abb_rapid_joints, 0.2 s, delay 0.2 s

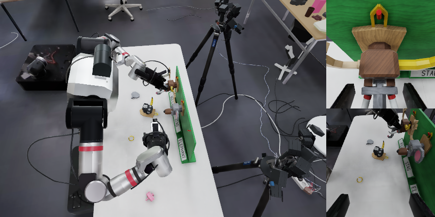R joints -5 -63 -11 -119 66 -78 22, 246 -201 339, -2 81 -58, 100 -2 -7, 87. L joints -15 57 -33 -129 -3 61 23, 362 245 214, 73 0 -69, 1 -100 0, 69. Camera 231 -695 1285, 7 57 -82, 99 -13 0
T_ROB_R: MoveAbsJ [-5.3,-62.6,-10.6,-118.8,65.6,-78.2,21.7], vmax, fine, tool0;
T_ROB_R: g_MoveTo 87.2;
T_ROB_L: MoveAbsJ [-14.9,57.5,-32.6,-129.5,-3.2,61.4,22.8], vmax, fine, tool0;
T_ROB_L: g_MoveTo 69.2;

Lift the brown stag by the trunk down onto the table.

T_ROB_L: MoveAbsJ [-17.8,55.2,-33.7,-123.6,-3.1,58.4,23.7], vmax, fine, tool0;
T_ROB_L: g_MoveTo 68.4;
